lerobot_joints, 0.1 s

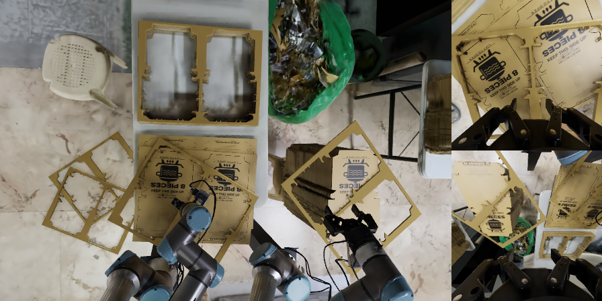R joints 46 -128 110 -94 -69 -41, 374 -318 1181, 50 1 -87, -1 100 1, 88. L joints 47 -102 133 -110 -91 -186, 306 163 855, -14 11 -98, -61 -80 0, 70. Camera 604 196 2089, -5 -16 -99, 0 -99 16
{"right_j1.pos": 45.6, "right_j2.pos": -127.6, "right_j3.pos": 109.7, "right_j4.pos": -94.2, "right_j5.pos": -69.1, "right_j6.pos": -40.8, "right_grip.pos": 100, "left_j1.pos": 46.8, "left_j2.pos": -102.4, "left_j3.pos": 132.8, "left_j4.pos": -109.9, "left_j5.pos": -90.8, "left_j6.pos": -185.5, "left_grip.pos": 80}

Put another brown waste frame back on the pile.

{"right_j1.pos": 45.6, "right_j2.pos": -127.6, "right_j3.pos": 109.7, "right_j4.pos": -94.2, "right_j5.pos": -69.1, "right_j6.pos": -40.8, "right_grip.pos": 100, "left_j1.pos": 42.7, "left_j2.pos": -110.4, "left_j3.pos": 140.8, "left_j4.pos": -109.8, "left_j5.pos": -92.9, "left_j6.pos": -195.2, "left_grip.pos": 80}
